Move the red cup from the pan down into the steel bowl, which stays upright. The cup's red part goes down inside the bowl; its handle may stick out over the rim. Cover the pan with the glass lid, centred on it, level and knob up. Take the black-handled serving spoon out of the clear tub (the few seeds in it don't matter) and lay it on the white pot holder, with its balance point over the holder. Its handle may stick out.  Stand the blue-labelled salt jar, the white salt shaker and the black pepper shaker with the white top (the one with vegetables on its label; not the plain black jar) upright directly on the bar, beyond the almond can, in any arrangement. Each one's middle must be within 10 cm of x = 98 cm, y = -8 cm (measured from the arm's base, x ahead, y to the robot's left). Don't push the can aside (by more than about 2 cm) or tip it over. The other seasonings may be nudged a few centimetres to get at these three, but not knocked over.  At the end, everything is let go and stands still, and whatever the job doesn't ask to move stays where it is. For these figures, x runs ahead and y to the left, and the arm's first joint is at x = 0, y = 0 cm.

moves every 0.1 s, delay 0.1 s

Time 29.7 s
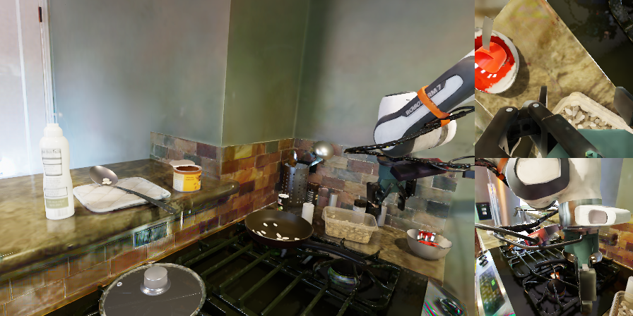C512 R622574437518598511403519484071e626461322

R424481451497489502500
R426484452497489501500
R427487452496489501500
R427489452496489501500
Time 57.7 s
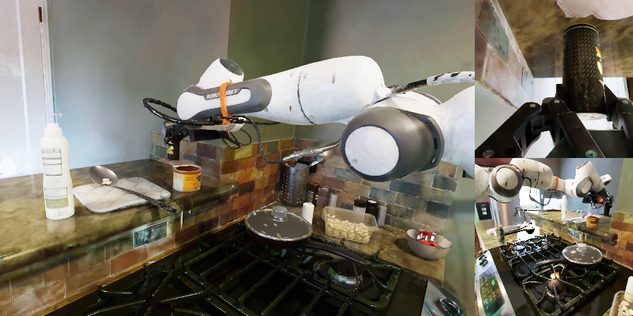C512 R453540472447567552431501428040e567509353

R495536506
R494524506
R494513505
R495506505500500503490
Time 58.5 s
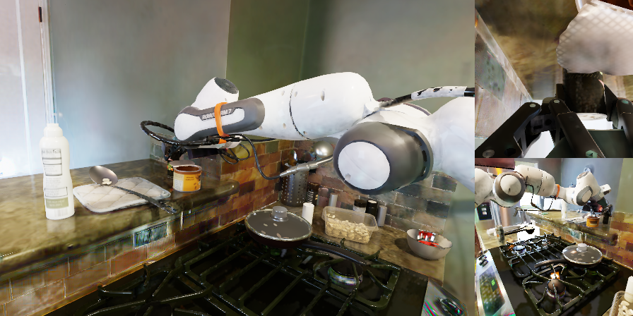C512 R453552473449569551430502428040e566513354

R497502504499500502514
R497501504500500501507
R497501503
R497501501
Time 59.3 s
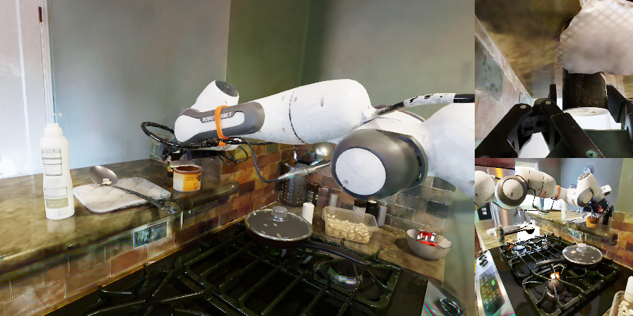C512 R451552474447568551431500428053e566516356

hold
R501501499
hold
hold
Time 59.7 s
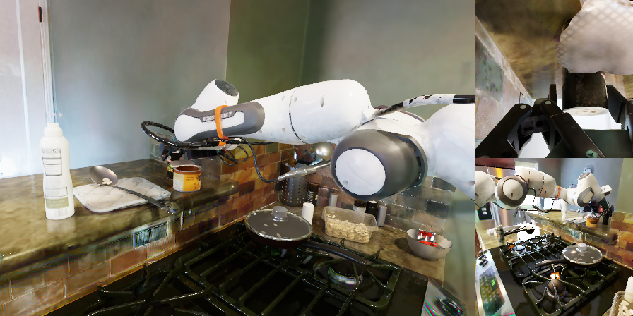C512 R452552474448568551430500428053e566516356

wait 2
R505486496
R509472492
R518454484500503500500
R526442476498506499500
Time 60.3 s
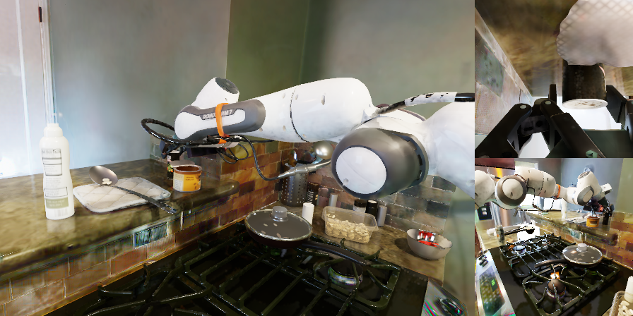C512 R452549474447568551430500428053e567514355

R538449467496509497515
R547460459494512495515
R558477453491514493512
R565489449489515493500
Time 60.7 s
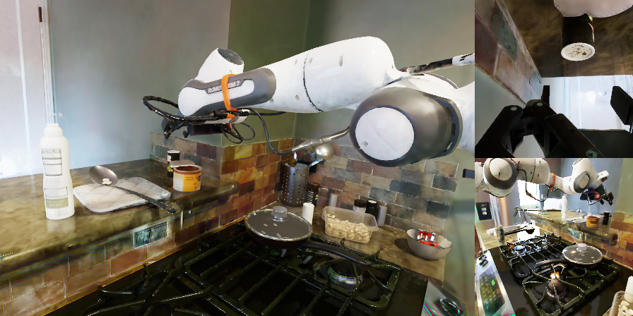C512 R458532468453568556425501434067e569499348

R574500451489516494500
R581507455489516495500
R588515463490516497500
R592520469491515498500
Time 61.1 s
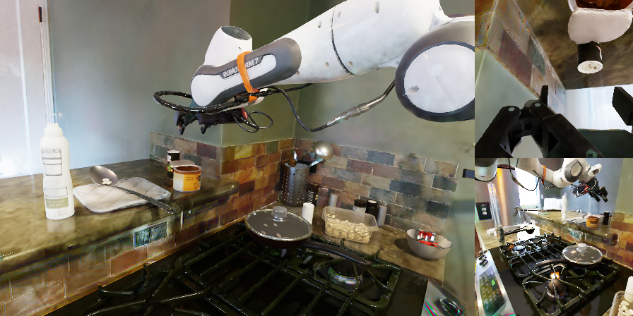C512 R474528459467574558415503448068e576483336

R594525476492514500500
R593528481493514501500
R591530487495513503500
R589532490496512503500
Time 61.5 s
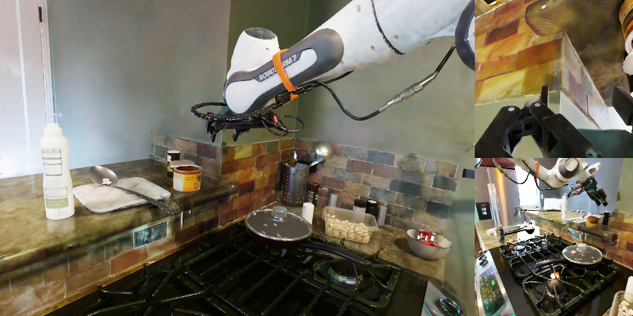C512 R500533458480578559407504463068e586473329

R587533493497512504500
R585534495498511504500
R583534498498511505500
R581535499498510505500
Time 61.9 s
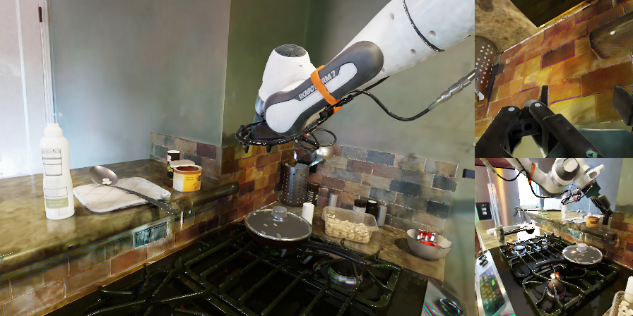C512 R527541462491578562402505479068e596468327

R580534500499510505500
R579534502499511505500
R579534504500511506500
R578534505500511506500
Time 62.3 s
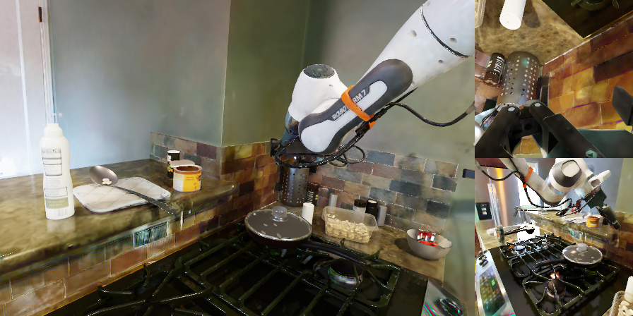C512 R553549467499577563400505493068e602466328

R578534506500510505500
R577534507501511505500
R577534509501511504500
R577536511502511503500
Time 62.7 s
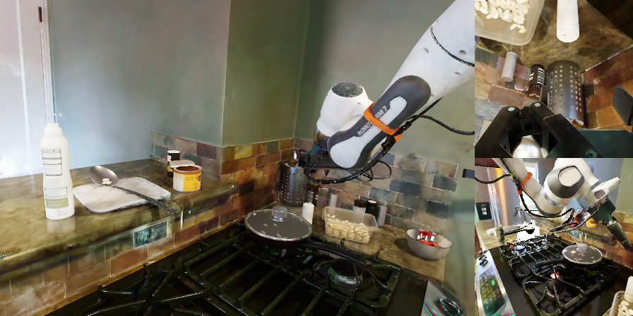C512 R578558472506577563400503506068e605466331

R577537513502512502500
R578538514503512502500
R576539516503512502500
R575540517503512502500
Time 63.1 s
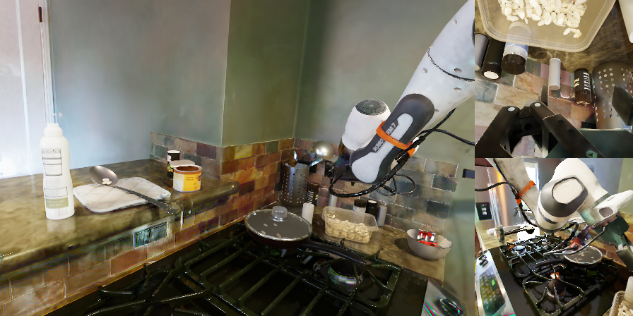C512 R604566476515576563402502520068e604468336

R564539518503511502500
R554537520502509501500
R531525516502505501500
R513515512
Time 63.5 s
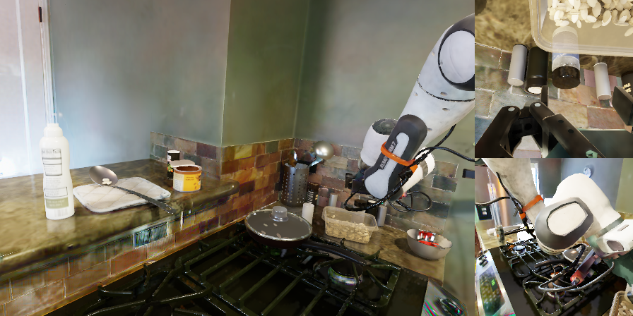C512 R625577481522575562405502532068e602473346

R501506507
R496501503
R496499501
R498500500
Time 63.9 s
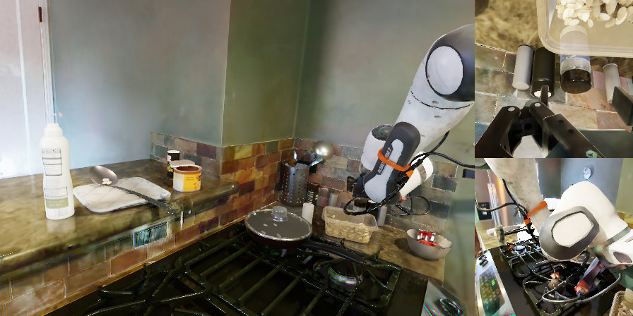C512 R627579483524575562406502534068e602476350

hold
R500501498
R500502497
R500502497
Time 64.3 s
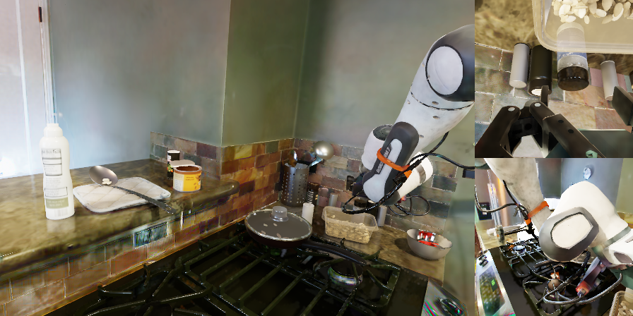C512 R627579484522574563406500533068e602476350

R499502497
R499501498
hold
hold
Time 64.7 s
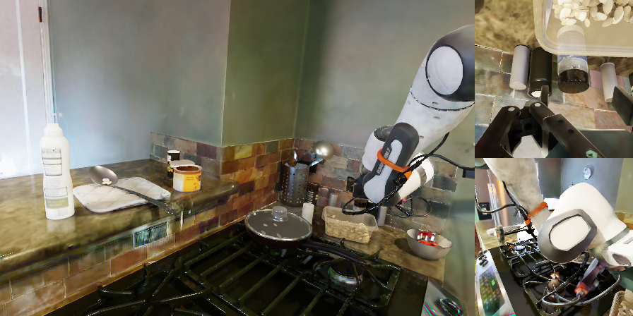C512 R627580483522575563406500533068e602477350

hold
R503510509
R507521519
R510527526
R512530531
R510527531
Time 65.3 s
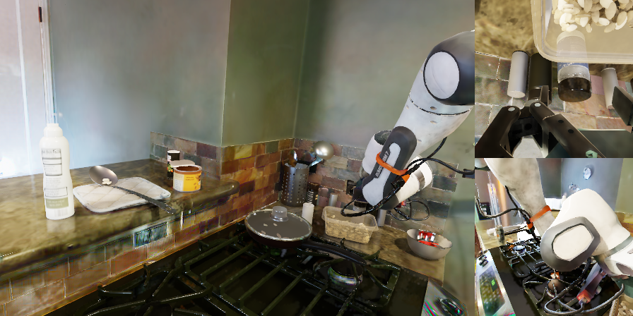C512 R628584486521575562405499533068e603479354

R507523528
R505519526
R504517524
R504516523
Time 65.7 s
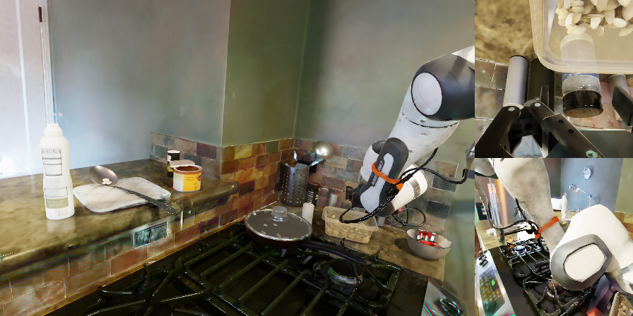C512 R630591491521575562406499533068e604485361

R504516522
R503512518
R502508514
R501504511
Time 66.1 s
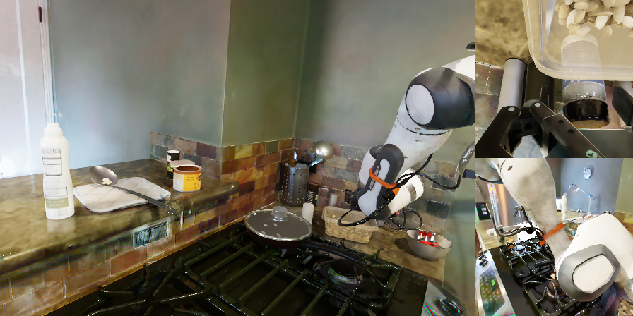C512 R631595495521575562406500533068e605488364

R500502509
R500501507
R500501504
hold
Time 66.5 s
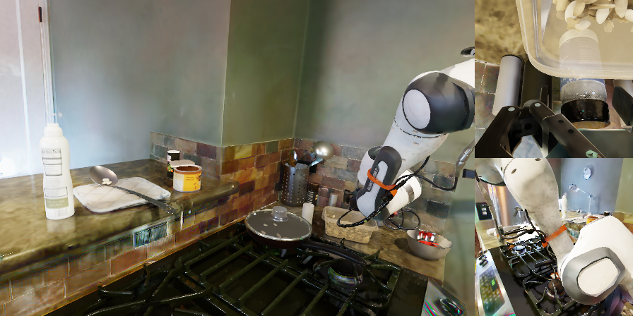C512 R631596497522575563405500533068e605490366

hold
hold
hold
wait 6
R501500498500501500460
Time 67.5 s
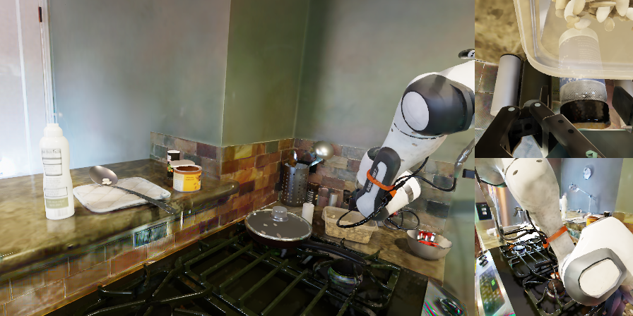C512 R631596498522574563405500532068e605491366

R501500498500501500460
R501500498500501500460
R500499498500501500460
R500499498500500500460
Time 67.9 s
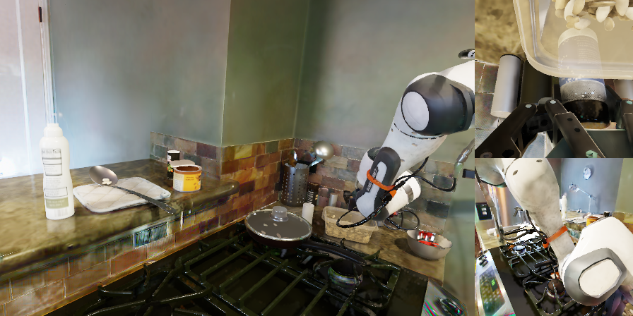C512 R631596498522574563406500533046e605491366

R500499498500500500460
R500486498500500500460
R500473498
R498448498500498499490
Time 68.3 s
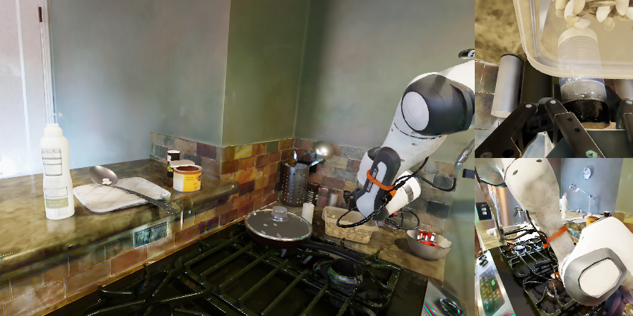C512 R632596498522574563406500533046e605490366

R496425498501495499490
R490408496501493499490
R486400493501491499490
R474401488500489499490
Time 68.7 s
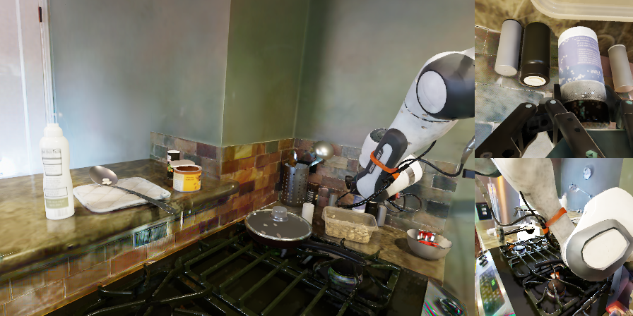C512 R631578499522573565405499532046e608482359

R464406485500488499490
R449418482501488499490
R438429481501489498490
R426445478501489498490
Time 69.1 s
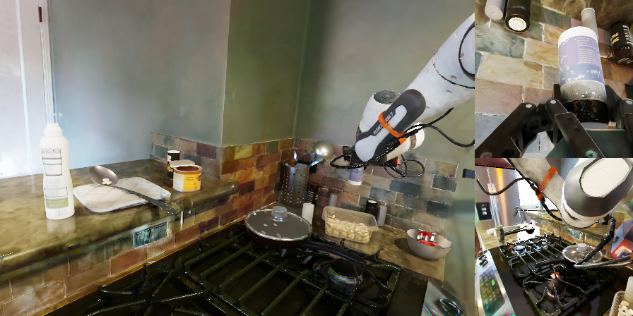C512 R620551498516572567403499524046e613472347

R420456477501491499490
R419464474502492499490
R421468472502493499490
R423470469502493499490
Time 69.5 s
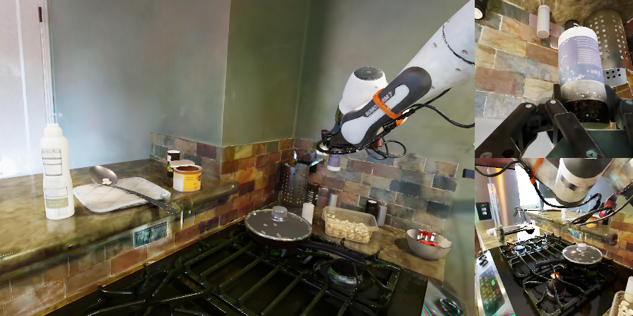C512 R595539491510572569401499515046e612467338

R424471467502493499490
R424472465502493499490
R423473463502493499490
R423474462502493499490
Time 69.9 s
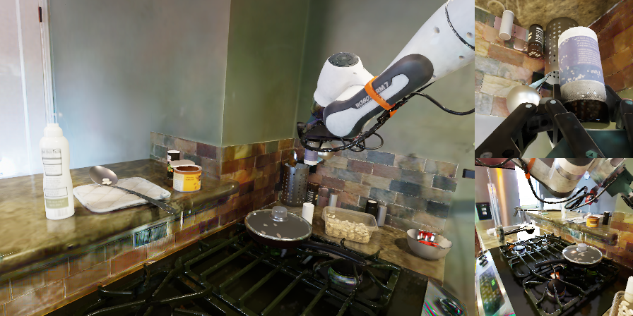C512 R570534482505572569400500508046e611465332

R423474463502493499490
R423474464502493499490
R423474465503493499490
R422474467503493499490
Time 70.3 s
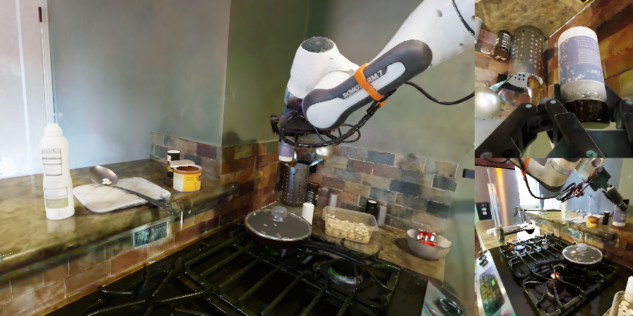C512 R546529469500572569400499501046e609464328

R421475468503493499490
R420475471504493499490
R418477475504493499490
R416480482505493499490
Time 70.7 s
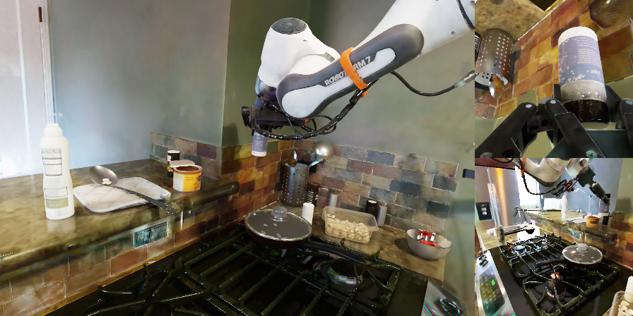C512 R522524456494572569400499493046e605464326

R414483487505493499490
R415487499505492500490
R416490509506492500490
R426496526505493500490
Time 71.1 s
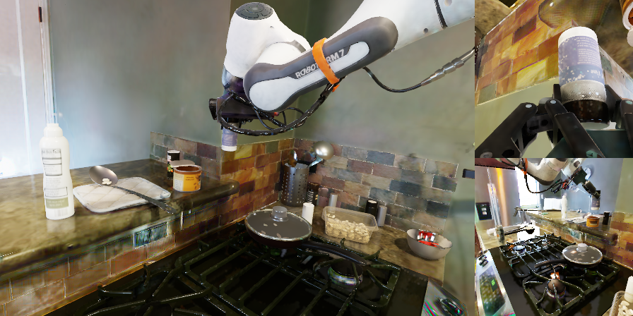C512 R499520449489570570401499485046e597468328

R434502539505492499490
R444507550504492499490
R451509557504492499490
R458509560504492500490
